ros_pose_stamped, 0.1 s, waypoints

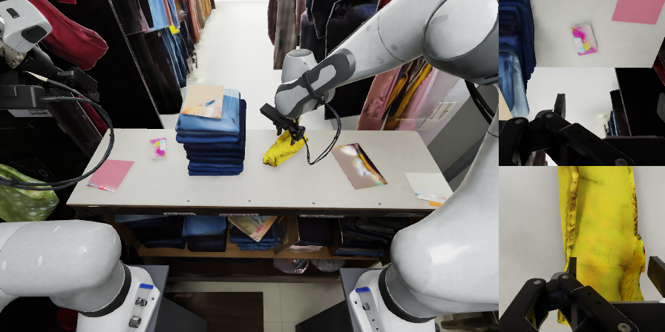R 551 -129 64, 0 0 -100, 76 65 0, 70. L 348 416 394, 47 2 -88, -1 100 2, 88. Camera -106 2 705, 63 2 -78, 1 -100 -1
right_pose: {position: {x: 0.5507, y: -0.1290, z: 0.0642}, orientation: {x: 0.416, y: 0.909, z: 0.001, w: 0.001}}
right_gripper: {position: 0.0705}
left_pose: {position: {x: 0.3477, y: 0.4165, z: 0.3935}, orientation: {x: -0.002, y: 0.970, z: 0.010, w: 0.245}}
left_gripper: {position: 0.0876}

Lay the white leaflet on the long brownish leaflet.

right_pose: {position: {x: 0.5408, y: -0.1391, z: 0.1042}, orientation: {x: 0.417, y: 0.909, z: 0.000, w: -0.003}}
right_gripper: {position: 0.0731}
